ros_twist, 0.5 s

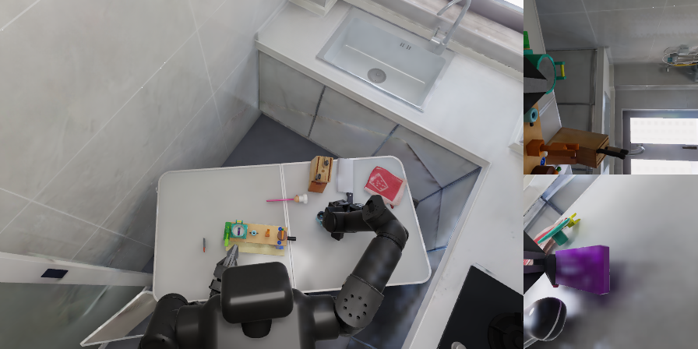R 385 -499 38, 22 -78 -58, 59 58 -55, 6. L 225 75 200, 91 -41 -2, -41 -91 -1, 0. Camera 76 -20 1373, 35 -2 -93, -8 -100 0

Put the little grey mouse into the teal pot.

right_twist: {linear: {x: -0.004, y: 0.046, z: 0.063}, angular: {x: 0.28, y: -0.09, z: 0.47}}
right_gripper: {position: 0.000}
left_twist: {linear: {x: -0.001, y: 0.001, z: -0.001}, angular: {x: 0.01, y: 0.00, z: 0.00}}
left_gripper: {position: 0.000}
